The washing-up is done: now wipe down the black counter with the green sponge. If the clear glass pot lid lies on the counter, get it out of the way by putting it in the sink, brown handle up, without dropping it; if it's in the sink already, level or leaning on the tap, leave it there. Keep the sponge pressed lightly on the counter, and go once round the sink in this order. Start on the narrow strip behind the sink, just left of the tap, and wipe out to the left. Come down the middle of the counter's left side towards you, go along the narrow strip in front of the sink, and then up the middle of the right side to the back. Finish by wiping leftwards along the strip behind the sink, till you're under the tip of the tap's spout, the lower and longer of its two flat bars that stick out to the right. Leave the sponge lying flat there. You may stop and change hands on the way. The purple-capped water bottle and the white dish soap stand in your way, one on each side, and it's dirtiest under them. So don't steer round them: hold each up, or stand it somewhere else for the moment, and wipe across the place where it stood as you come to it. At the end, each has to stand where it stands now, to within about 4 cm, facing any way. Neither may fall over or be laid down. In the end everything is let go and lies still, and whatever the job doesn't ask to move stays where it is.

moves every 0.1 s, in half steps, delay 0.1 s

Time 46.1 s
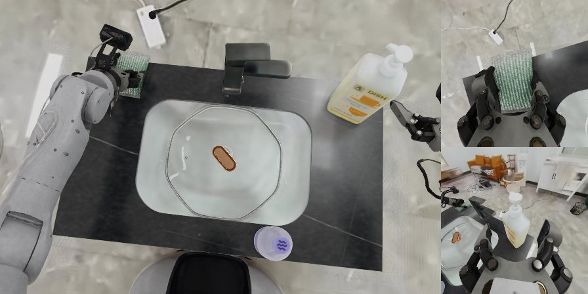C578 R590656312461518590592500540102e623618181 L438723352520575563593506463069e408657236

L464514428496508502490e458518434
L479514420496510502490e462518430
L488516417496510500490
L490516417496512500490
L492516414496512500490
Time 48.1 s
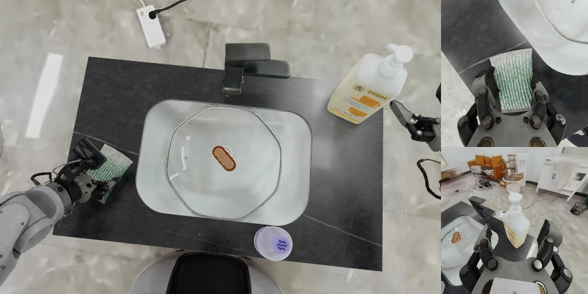C578 R590656312461518590592500540102e623618181 L430723282541575552573507432068e374642184

L493516406494514503490
L493516406494512503490
L497516408494514503490e493462460
L503514407494518503490e494464464
L527514418492526501490
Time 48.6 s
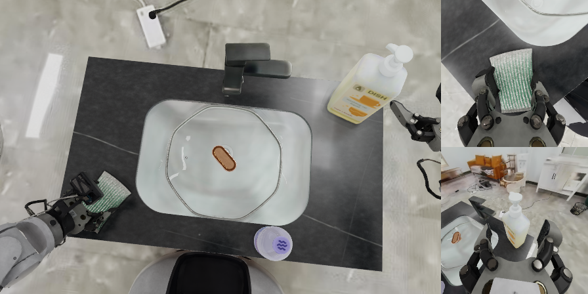C578 R590656312461518590592500540102e623618181 L430723264547575547564509423068e371633177

L546514430492534501490
L564512446494538501490
L573510455494538501490
L574506459494538501490
L572504462494540501490
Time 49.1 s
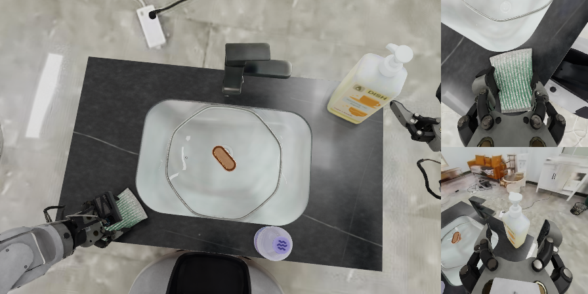C578 R590656312461518590592500540102e623618181 L444723255557576531538509408068e370633181

L573502468496538500490
L573500471496536500490
L574498477498532498490
L575498483498530498490
L573500486498524498490
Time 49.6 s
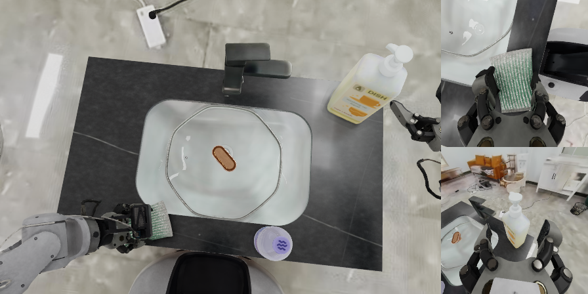C578 R590656312461518590592500540102e623618181 L461723249563577510508506400068e373642189

L573500490500520500490
L573500488500518500490
L575498489500516498490e528536537
L575500489500514498490e529532543
L575500487500514500490
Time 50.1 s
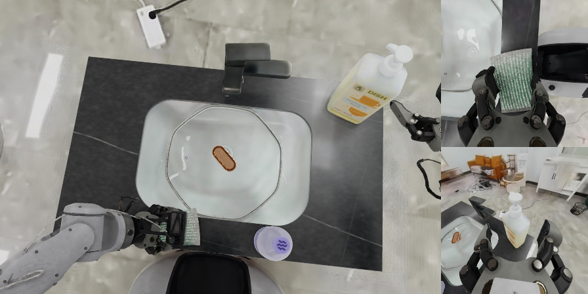C578 R590656312461518590592500540102e623618181 L479723246564577500493507401068e381652196

L575500487500514498490
L571498488500512498490
L543502493500508500490e518512536
L538500494500506500490e511504541
L534504494500508502490
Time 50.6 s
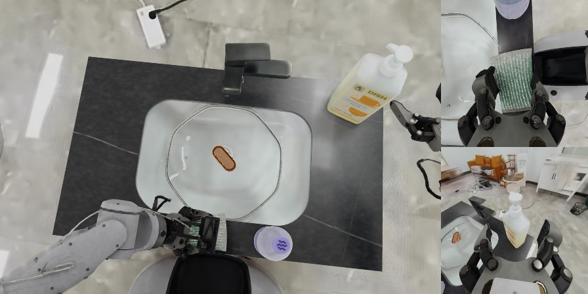C578 R590656312461518590592500540102e623618181 L493723244564577495484507402068e389659203

L538500494500508500490
L532502494498506498490
L520502496e505500528
L516502496e499494530
L512504497500504502490
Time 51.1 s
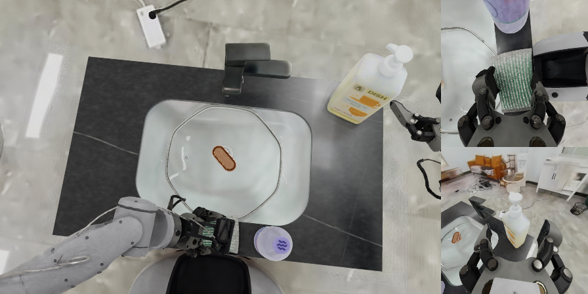C578 R590656312461518590592500540102e623618181 L500723243564576492481507402068e393661209

L512502497
L514502496
L511502495500504500490
L511502495e503496524
L512504497e501496526
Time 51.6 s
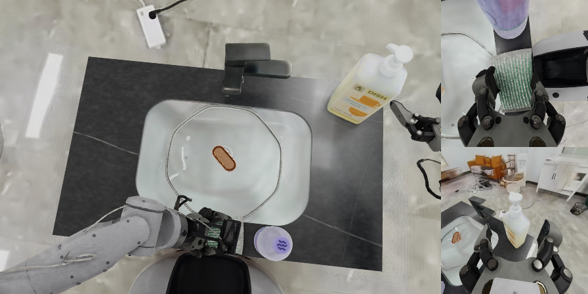C578 R590656312461518590592500540102e623618181 L503723243564576491478507403068e394661212

L506504497
hold
hold
hold
L500500500
hold
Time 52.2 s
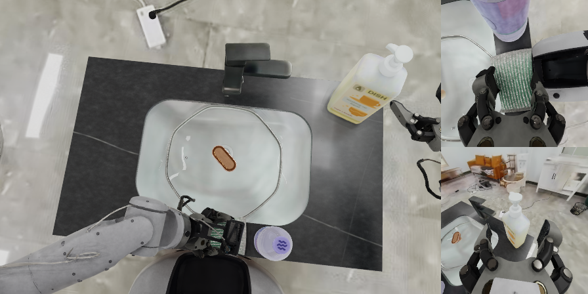C578 R590656312461518590592500540102e623618181 L504723243564577491478507403067e394661214

hold
hold
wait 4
L500500500500500500540
L500500500500500500540
L500500500500500500540
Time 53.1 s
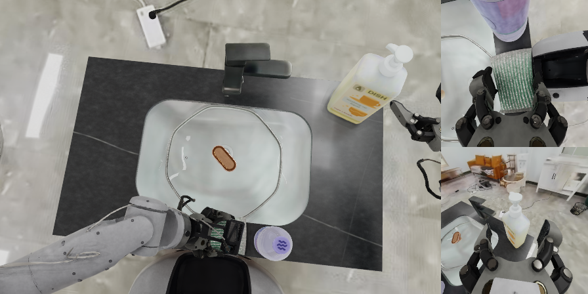C578 R590656312461518590592500540102e623618181 L503723242563577491478507403097e394661214

L502498500502500500524
L500498500502500500512
hold
hold
hold
